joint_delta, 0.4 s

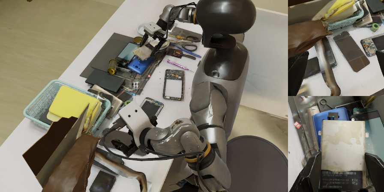R joints -30 -66 25 16 23 7 63, 317 -216 63, 34 52 -78, 92 -35 17, 55. L joints 39 67 99 -35 -62 86 -60, 164 274 223, 73 -32 -61, -37 -93 4, 82. Camera -61 671 892, 26 -60 -76, -92 -40 0

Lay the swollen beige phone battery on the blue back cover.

R481531518507482515482459
